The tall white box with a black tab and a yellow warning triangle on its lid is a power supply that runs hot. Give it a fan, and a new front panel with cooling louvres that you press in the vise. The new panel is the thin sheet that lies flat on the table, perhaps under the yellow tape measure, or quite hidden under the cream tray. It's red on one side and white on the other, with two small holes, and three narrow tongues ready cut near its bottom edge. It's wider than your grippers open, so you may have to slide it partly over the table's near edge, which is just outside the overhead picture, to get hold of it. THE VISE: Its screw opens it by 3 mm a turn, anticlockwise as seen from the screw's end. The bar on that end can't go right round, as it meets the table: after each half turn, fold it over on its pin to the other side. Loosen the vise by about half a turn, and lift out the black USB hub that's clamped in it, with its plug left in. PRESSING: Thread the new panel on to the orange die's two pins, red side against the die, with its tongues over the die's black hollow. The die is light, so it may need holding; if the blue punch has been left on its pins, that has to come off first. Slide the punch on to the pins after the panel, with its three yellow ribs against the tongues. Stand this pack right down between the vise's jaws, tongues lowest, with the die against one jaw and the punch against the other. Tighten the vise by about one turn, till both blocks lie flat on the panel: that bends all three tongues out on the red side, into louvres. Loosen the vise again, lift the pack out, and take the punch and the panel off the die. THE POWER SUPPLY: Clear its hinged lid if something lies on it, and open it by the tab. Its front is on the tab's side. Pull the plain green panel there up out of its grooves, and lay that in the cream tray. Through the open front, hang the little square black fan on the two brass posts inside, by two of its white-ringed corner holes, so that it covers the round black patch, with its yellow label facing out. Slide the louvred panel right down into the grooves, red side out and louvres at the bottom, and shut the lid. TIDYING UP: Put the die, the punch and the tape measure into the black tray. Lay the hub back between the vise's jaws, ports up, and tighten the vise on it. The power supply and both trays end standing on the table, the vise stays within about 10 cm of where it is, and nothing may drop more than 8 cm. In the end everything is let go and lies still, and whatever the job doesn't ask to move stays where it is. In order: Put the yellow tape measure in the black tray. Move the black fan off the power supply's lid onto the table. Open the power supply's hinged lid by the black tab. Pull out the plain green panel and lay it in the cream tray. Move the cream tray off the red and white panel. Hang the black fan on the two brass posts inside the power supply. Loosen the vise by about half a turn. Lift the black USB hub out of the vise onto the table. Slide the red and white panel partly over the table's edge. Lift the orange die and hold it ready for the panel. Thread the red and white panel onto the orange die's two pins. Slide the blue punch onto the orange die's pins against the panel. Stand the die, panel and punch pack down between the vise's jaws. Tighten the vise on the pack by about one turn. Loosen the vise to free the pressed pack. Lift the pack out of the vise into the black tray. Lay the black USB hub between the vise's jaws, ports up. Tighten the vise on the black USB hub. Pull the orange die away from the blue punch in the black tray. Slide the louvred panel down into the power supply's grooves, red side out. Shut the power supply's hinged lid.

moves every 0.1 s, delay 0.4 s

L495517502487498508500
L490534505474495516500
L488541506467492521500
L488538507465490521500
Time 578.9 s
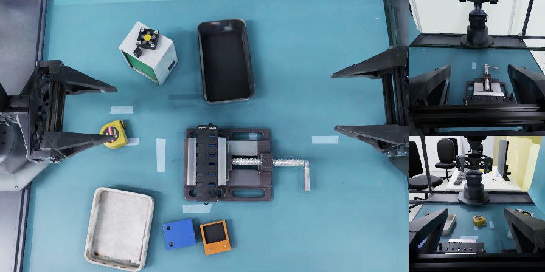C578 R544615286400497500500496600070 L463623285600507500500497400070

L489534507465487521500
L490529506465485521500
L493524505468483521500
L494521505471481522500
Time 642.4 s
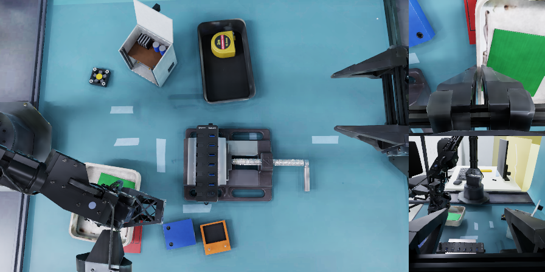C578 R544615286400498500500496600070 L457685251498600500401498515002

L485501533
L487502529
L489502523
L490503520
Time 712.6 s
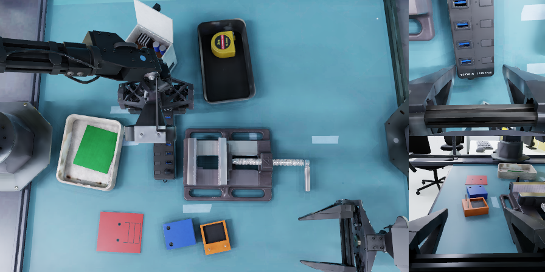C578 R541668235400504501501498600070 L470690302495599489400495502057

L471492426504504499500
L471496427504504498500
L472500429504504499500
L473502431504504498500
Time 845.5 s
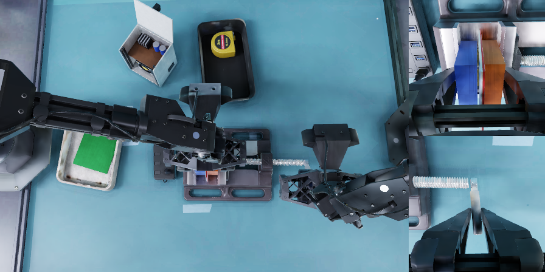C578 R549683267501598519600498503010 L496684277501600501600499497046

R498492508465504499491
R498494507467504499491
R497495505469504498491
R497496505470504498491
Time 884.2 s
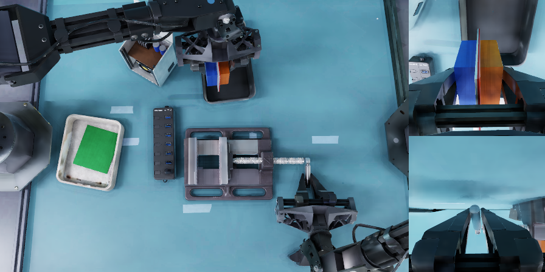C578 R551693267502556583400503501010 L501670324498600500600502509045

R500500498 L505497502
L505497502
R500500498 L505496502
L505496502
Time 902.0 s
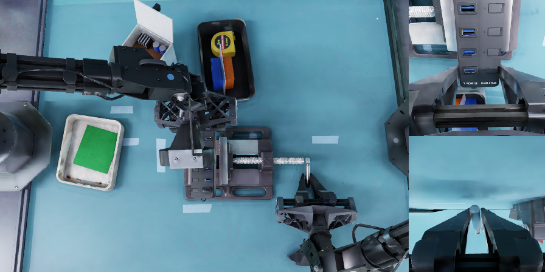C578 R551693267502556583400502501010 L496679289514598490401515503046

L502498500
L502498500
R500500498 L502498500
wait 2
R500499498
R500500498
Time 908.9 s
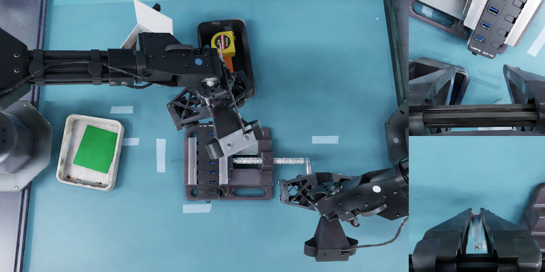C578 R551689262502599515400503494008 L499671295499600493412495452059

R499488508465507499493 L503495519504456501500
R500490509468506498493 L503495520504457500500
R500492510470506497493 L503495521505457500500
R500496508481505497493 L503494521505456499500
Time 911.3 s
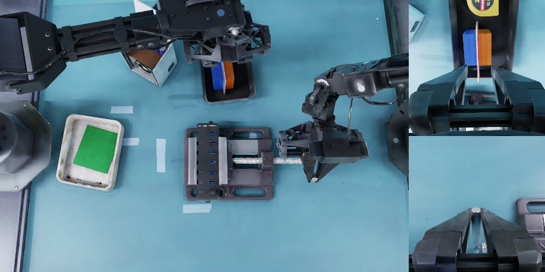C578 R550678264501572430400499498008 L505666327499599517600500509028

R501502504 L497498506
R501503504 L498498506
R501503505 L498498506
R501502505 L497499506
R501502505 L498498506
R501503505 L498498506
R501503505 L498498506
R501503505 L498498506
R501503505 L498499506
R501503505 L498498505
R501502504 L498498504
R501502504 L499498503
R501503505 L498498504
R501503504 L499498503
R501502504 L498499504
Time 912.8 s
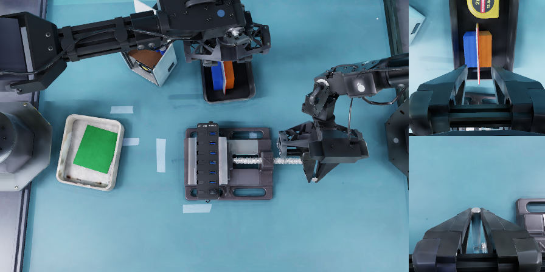C578 R550678264501571430400499498008 L505666327499598518600500508028

R501503505 L499498504
R501502504500502499515 L499498504
R501503505500502499515 L498499504
R501502504500502499511 L498499504
R501501502 L499498504
R501501501 L498498504
R501501501 L498499503
R501501502 L499498504
R501503503519501499500 L498500503
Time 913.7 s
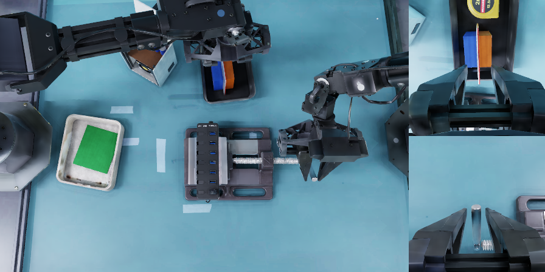C578 R550679265501572431400499498022 L505666327499598518600500508028

R501503503538501500500 L498499504
R499500500550497502500 L499498504
R497498501553495504500 L498498504
R494496504554494505500 L498499504
R492494505555494505500 L499498503
R492494505555494503500 L499498504
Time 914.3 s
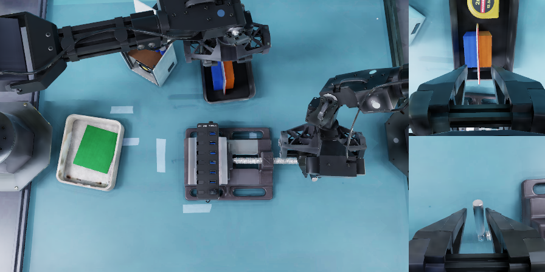C578 R552681266503589454400505503022 L505666327499598518600500508028

R492495505555494502500 L499498504
R492494504536495502500 L498499504
R493495501516496502500 L498499504
R493496501504498502479 L499498503
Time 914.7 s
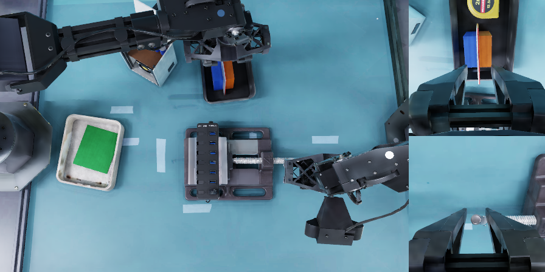C578 R553682267505598519400504504022 L505666327499598518600500508028

R494497500501499502479 L498498504
R495497500500499502489 L499498504
R497497500500500501490 L498499504
R498498500500500501490 L498499504
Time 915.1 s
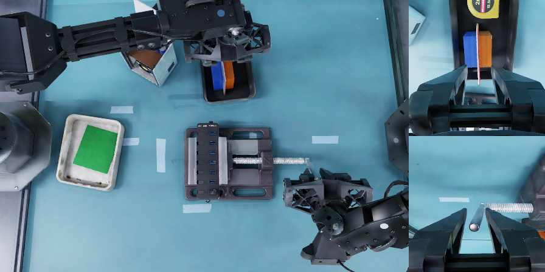C578 R552682268503583555400503500017 L505666327499598518600500508028

R498498500500500501490 L499498503
R498496502489500501490 L498498504
R498493505477500501490 L498499504
R498492508468501501490 L499498504
R498493510466501501490 L499498504
R498494510465502502490 L498499504
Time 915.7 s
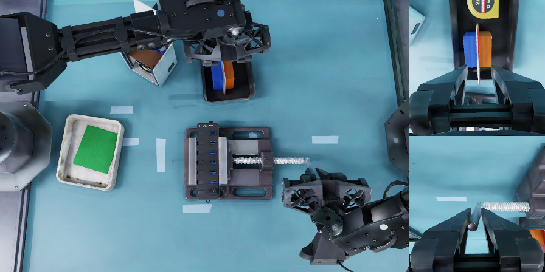C578 R551681268502584554400503499011 L505666327499598518600500508028

R499495510465502502490 L498499504
R499497511465503502490 L499498504
R498498511465504501490 L499498503
R498500511466504500490 L499498504
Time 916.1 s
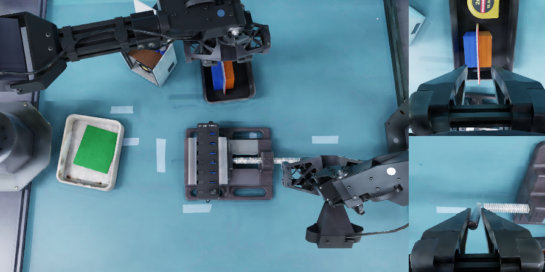C578 R551679270503598521400504497011 L505666327499598518600500508028

R498501511467504500490 L499499503
R499503510470504500490 L498499504
R499503509472504499490 L498499504
R498504508474504499490 L498498504
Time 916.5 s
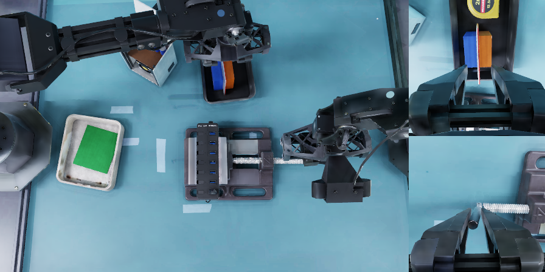C578 R551678274502597477400501496011 L505666327499598518600500508028

R498504508476503499490 L498499504
R498504505485502499490 L499498504
R498503503493502499490 L499498504
R498502502 L498499504
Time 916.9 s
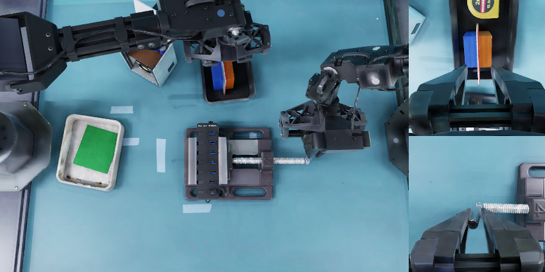C578 R551678277501582443400499496011 L505666327499598518600500508028

R498502502 L499498504
R498502502 L499498504
R498502501 L498499504
R498502502 L498499504
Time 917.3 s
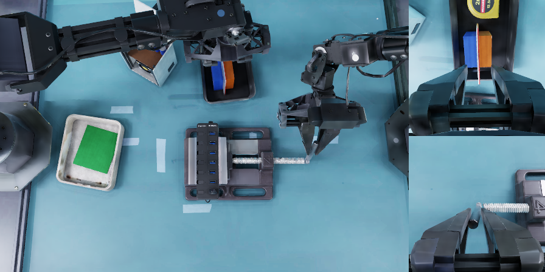C578 R551678278501571430400500498011 L505666327499598518600500508028

R498502501 L498499504
R498502501 L498498504
R498502502 L498498504
R498502502 L498498504
R498502501 L498499504
R499502501 L498499504
R498502502 L499498503
R498502502 L499499502
R498502502 L499499502
R499502501 L499499502
R498502502 L499499502
R498502501 L499499502
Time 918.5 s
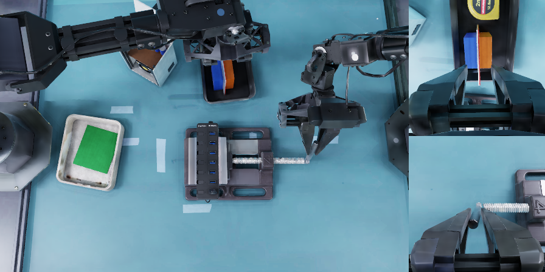C578 R551678278501571429400500499011 L505665328498598518600500509028

R498502501 L499499502
R498502502 L499499502
R499502501 L499499502
R498502501
R498502502 L499499502
R498502501
R498502502501501500514
R498502502501501500512
R498501501501500500510
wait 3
R499501502519501500500
R498501504538501501500
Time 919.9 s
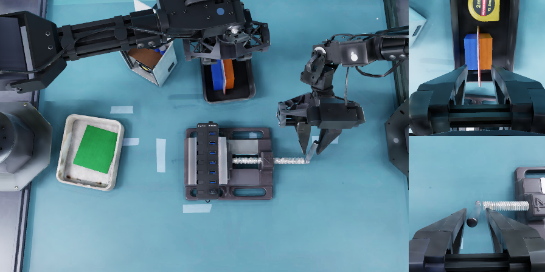C578 R551679279500572430400500499022 L505665328498598518600500509028

R499499502549497503500
R499498503552495503500
R499499505553495503500
R499498506554495503500
R497496507554494503500
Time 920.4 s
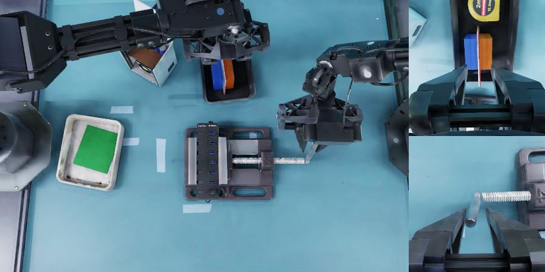C578 R551680280502588453400503502022 L505665328498598518600500509028

R495495508554493502500
R494495506535494501500
R494496503516495501500
R494497504504498501478
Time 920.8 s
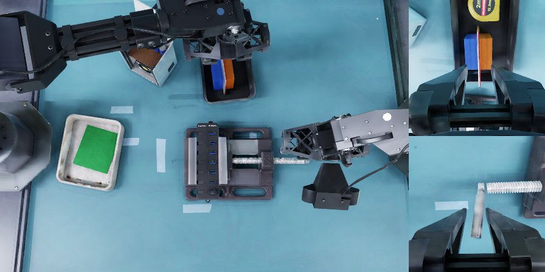C578 R552681280504599516400504505022 L505665328498598518600500509028

R495498502501499501478
R496498501501499501490
R500499502501499500494
R499499501501499500494
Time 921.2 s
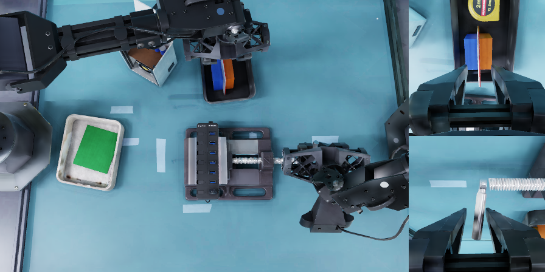C578 R552681282503585552400503500016 L505665328498598518600500509028

R499499501501499500494
R500503503488499499494
R500507506475499499494
R500510507465501501494
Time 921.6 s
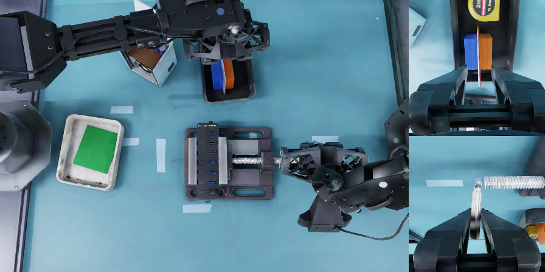C578 R551681282502585552400502500007 L505665328498598518600500509028

R500512506462502502494
R500513505461502502494
R500513503461503501494
R501514501462504501494
R502514500462504500494
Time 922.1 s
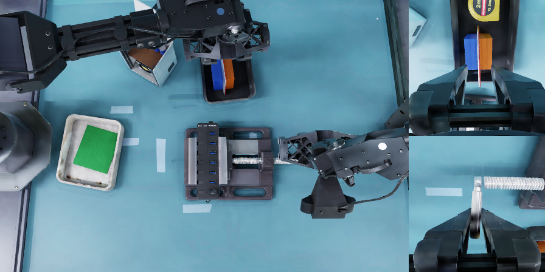C578 R550683283502597525400503497007 L505665328498598518600500509028

R501514498465504499494
R501513497467503498494
R500511496470503498494
R501510496472502499494
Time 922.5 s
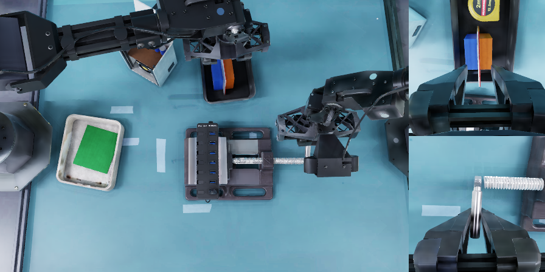C578 R550687284501597477400500496007 L505665328498598518600500509028

R500506498483502500494
R501504499492501499494
R500502500
R500502501
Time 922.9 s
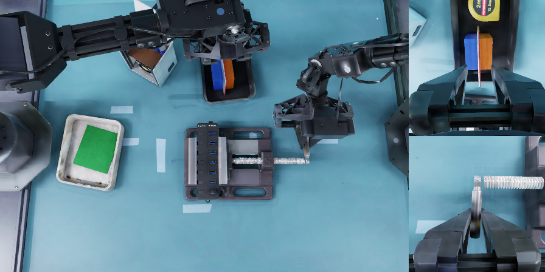C578 R550690283501580440400499498007 L505666328498598518600500509028

R501502501
hold
hold
hold
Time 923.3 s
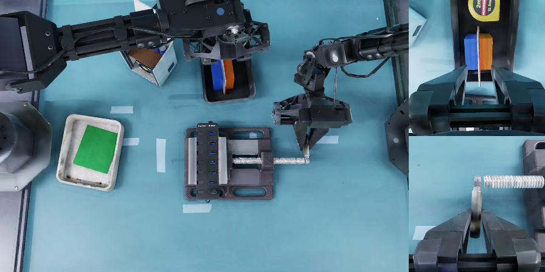C578 R551691283500573432400500499007 L505666328498598518600500509028

R500502501501500500522
R500502501501500500522
R501501500501500500516
hold
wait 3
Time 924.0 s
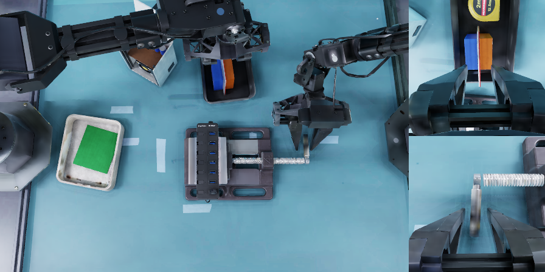C578 R550692283500574432400500499027 L505666328498598518600500509028

R501491503
R501483506
R500476509
R498473512
R490476521514505503500
R484479528529509505500
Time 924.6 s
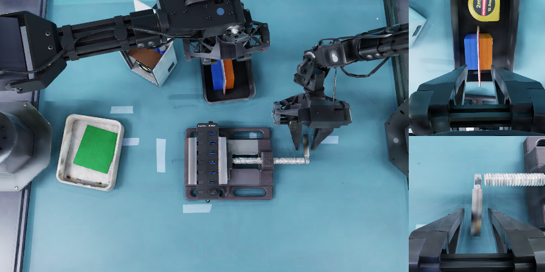C578 R551691283501574432400501499028 L505666328498598518600500509028

R478483530538514508539
R477487528540516511539
R480491526537521515525
R480491526533523520506
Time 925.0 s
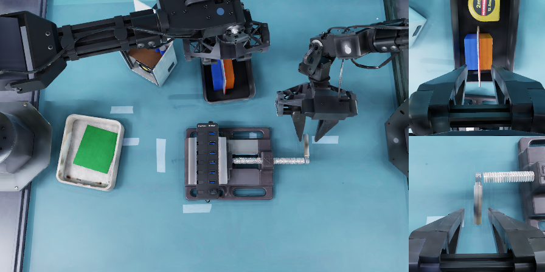C578 R550684288499580440400502504028 L505666328498598518600500509028

R480491525525524525500
R480490524519523528500
R480490523509522530500
R479490521503520532500
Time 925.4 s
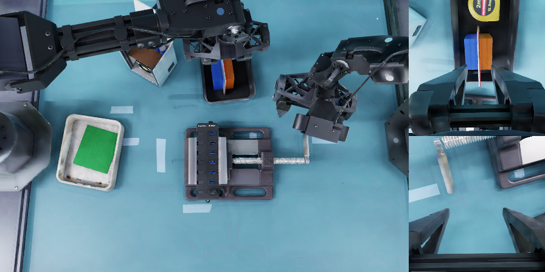C578 R544681298481597484405485527066 L505665328498598518600500509028

R480490522494520532500
R481489522488518532500
R481490522479517530500
R482493521473515528500
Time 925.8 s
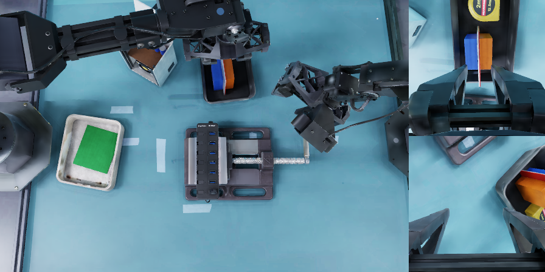C578 R538679306451586514428451549066 L505665328498598518600500509028

R482494521468510524500
R482495520464508523500
R479494523462504521500
R476493526460502519500
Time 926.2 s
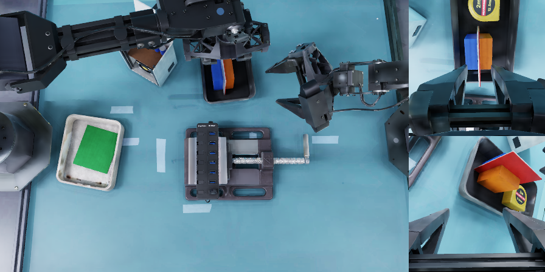C578 R531675314426566517467443575066 L505665328498598518600500509028

R481505522471500513500
R486517516483498508500
R491514507493498504500
R495504504497499503500
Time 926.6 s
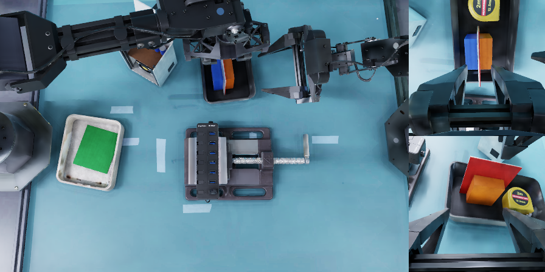C578 R525674322412548501489478597066 L505665328498598518600500509028

R497497503
R498496503
R498496503
R498497504
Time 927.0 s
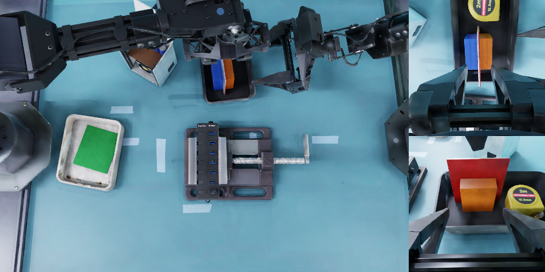C578 R521679327409541492490498600066 L505665328498598518600500509028

R498496504
R497496503
R497496504
R498496503
R498496503
R498495503
R498496503
R498495503
R498495503
R498495503
R498496503
R498496503
R498497503
R498497503
R498497502
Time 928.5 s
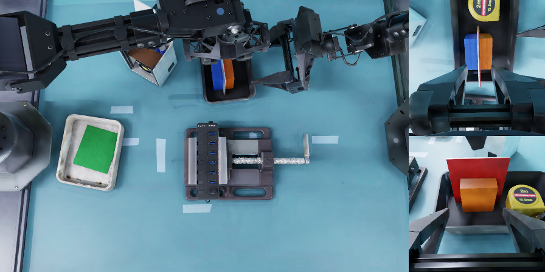C578 R521679327409540491490499599066 L505665328498598518600500509028

R499498502
R499497502
R499497502
R499498502
R491499502 L500510500
R485503501 L499519501
R480504500500499502500 L499525501500499500500
R480504497 L498525502
R483502498 L498524502
R486502498501498501500 L498522502
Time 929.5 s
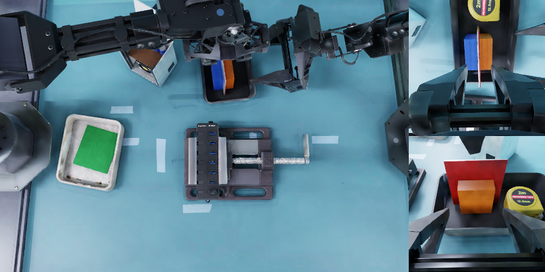C578 R520679328408539492491499600066 L505667328499598518600500509028

R487502499 L498521501
R488501499 L498521501499499503500
R489500498 L497519501499499503500
R490500498 L497516501
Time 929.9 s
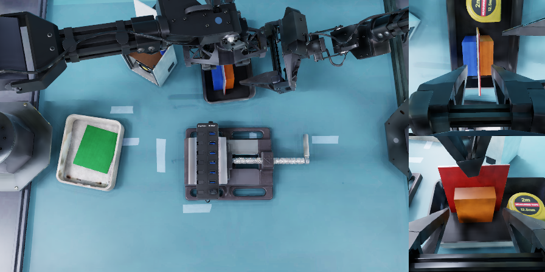C578 R514681327408539491490500599066 L505672328500598519600498509028

R489500498 L498513501
R489500498 L498512500
R491499498 L498511500
R494498499 L498511500
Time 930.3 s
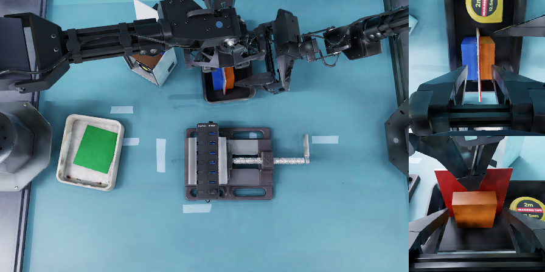C578 R511682327408539490489500599066 L505675328500598519600498509028

R496498499 L498511501
R496497500501499502474 L498511501500499502472
R497497499501499502474 L497511500499499502472
R497497499501499501486 L498511500499499502485
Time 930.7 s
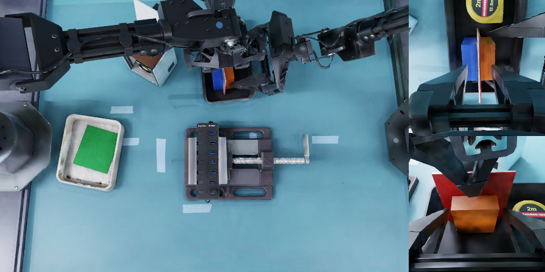C578 R509683327409539490489500599066 L505675328500598519600498509028

R497496499501499501488 L498510500
R497496499501499502488 L498510500
R497496500501499502488 L498510500
R497496499 L498510500
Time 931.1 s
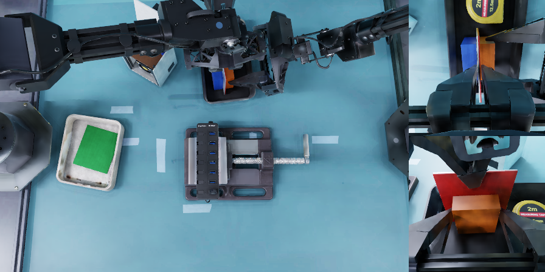C578 R509684327409539490489500599054 L505675329500598519600498510003

R497496500 L498510500
R497496499 L498510500
R497496500 L498510500
R497496499 L498510500
R497496499 L498510500
R497496499 L498510500
R497496499 L498510501
R497496499 L498509501
R497496500 L498510500
R497497500 L498510499
R498497500 L498510500
R498497499 L498510499
R498497499 L498510500
R497496500 L498510500
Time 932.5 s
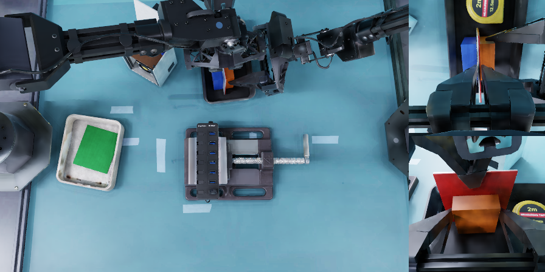C578 R509684327408539490489499599054 L505675329500598519599498510003

R497496500 L498510500
R498497499 L498509500
R498497499 L499509500
R498497499 L498510500
R498497499 L498510500
R498496499 L498509500
R498497500 L498509501
R503497500 L498506501
R508497501 L498503500
R512497501 L498502500
R516497502 L499503501
R520497502 L499503501
R523497503 L499502502
R516497503 L499503501
R510497502 L499503502
R505497501501501499514 L502500502
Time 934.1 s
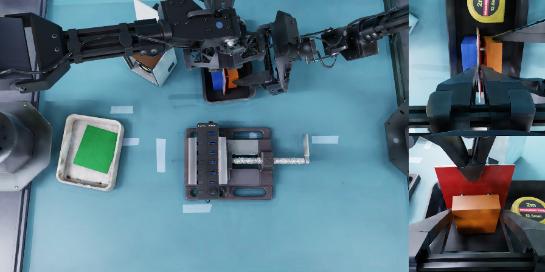C578 R512684327408538489488500599054 L505675328499598518599499510003

R505498501501500499512 L505497502
R504498501501500499508 L504489502
R504499501 L503481502
R514494503 L503475502
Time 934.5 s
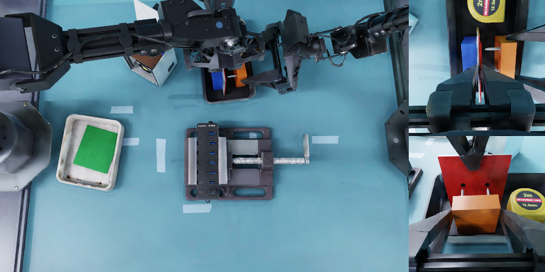C578 R516684327408538489488499599055 L505675328499598518599499510003

R524490504 L503472502
R532485507 L500452502501509498498
R535483506 L496432502501518498498
R536477505 L490425502501532496498
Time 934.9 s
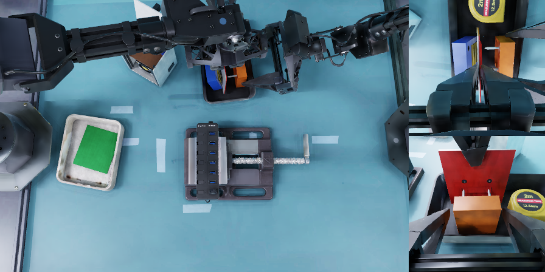C578 R516683327408538488487498599064 L505673328497598517599501511003

R536474504 L485431503501543495498
R535471504 L478448504501548495498
R536472504 L472462503501548496498
R525483502 L470474502501547496498
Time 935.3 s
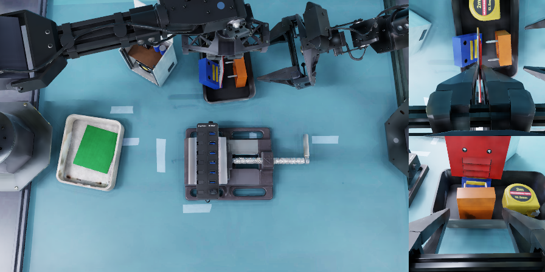C578 R525678329408538489487498599064 L504660328497598517600503495003

R514494500 L469481501500546496498
R506502498 L468487501500545497498
R504502499 L468491501500544497498
R503503499 L469494500500543497498
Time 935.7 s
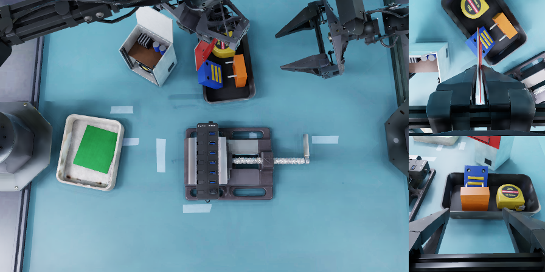C578 R536667331408537489487497599064 L497644329510598514579500439003

R504503500 L469495499500543497498
R503502500 L468498499500543497498
R503503500498502499500 L466499500499542497498
R504503500 L463506501499541498498
